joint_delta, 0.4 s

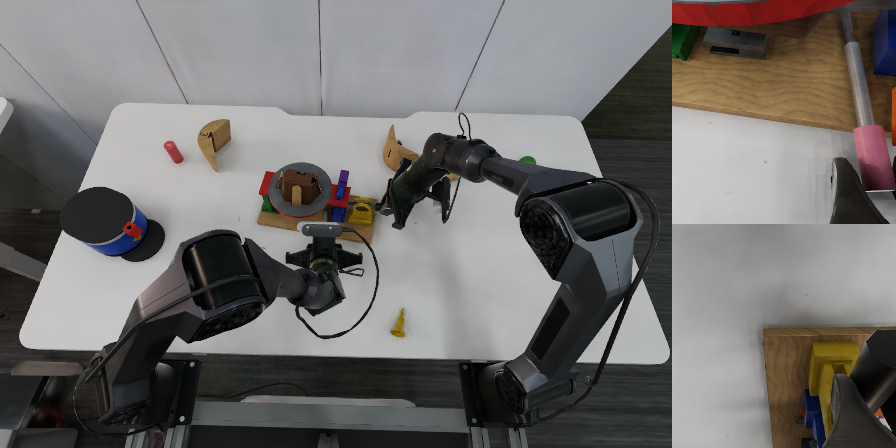R joints 18 115 -73 20 44 104, 366 -126 90, 6 32 -95, -98 18 0, 20. L joints -64 129 -56 -87 -41 32, 296 17 23, 70 2 -71, 1 -100 -2, 26. Camera -12 3 765, 44 -2 -90, 0 -100 2

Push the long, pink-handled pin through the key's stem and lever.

R502500497494503507480 L505510497522505475474
